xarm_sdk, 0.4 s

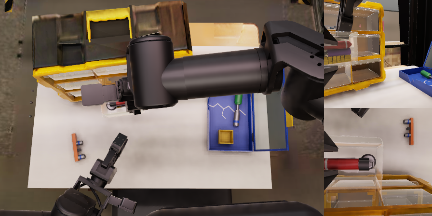R 331 132 201, 6 21 -98, 99 12 9, 29. L 223 165 159, 88 -46 -15, -13 7 -99, 31. Camera 164 49 975, 18 0 -98, -1 -100 0
right.set_servo_cartesian([331.2, 132.0, 200.9, 175.0, -11.6, 97.9])
right.set_gripper_position(233)
left.set_servo_cartesian([222.9, 164.5, 158.6, -98.3, 0.4, -117.9])
left.set_gripper_position(249)

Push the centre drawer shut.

right.set_servo_cartesian([313.3, 79.0, 254.2, 170.0, -9.9, 82.5])
right.set_gripper_position(242)
left.set_gripper_position(234)
